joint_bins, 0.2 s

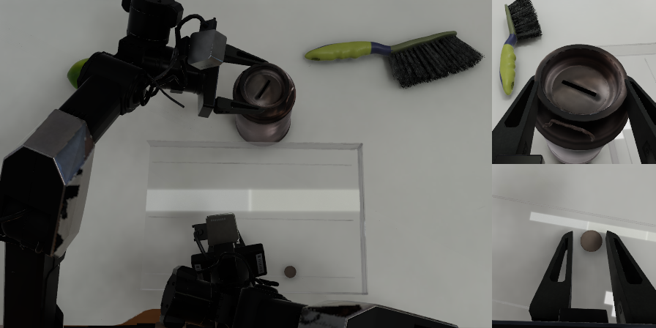R joints 76 123 -72 16 -41 57, 205 46 22, 70 12 -71, 17 -99 -1, 29. L joints -23 131 -107 16 -67 41, 406 -7 151, -10 -96 -26, -99 10 0, 67. Camera 103 1 876, 25 1 -97, 0 -100 -1

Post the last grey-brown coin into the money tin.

128 129 130 125 128 128 74 128 128 128 128 128 128 159
